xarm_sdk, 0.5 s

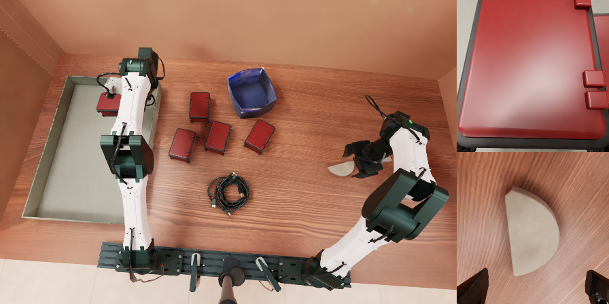R 345 -385 58, -9 19 -98, -94 -33 2, 70. L 496 382 100, -1 57 -82, 100 -3 -3, 72. Camera 74 20 893, 33 1 -94, 7 -100 1
right.set_servo_cartesian([345.4, -385.2, 58.5, 178.8, 11.8, -70.7])
right.set_gripper_position(650)
left.set_servo_cartesian([496.0, 381.6, 99.9, -177.7, -34.9, 87.1])
left.set_gripper_position(674)

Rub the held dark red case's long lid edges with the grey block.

right.set_servo_cartesian([346.2, -385.2, 65.7, 179.6, 11.0, -70.4])
right.set_gripper_position(651)
left.set_servo_cartesian([495.7, 388.9, 105.7, -179.2, -35.9, 88.6])
left.set_gripper_position(291)
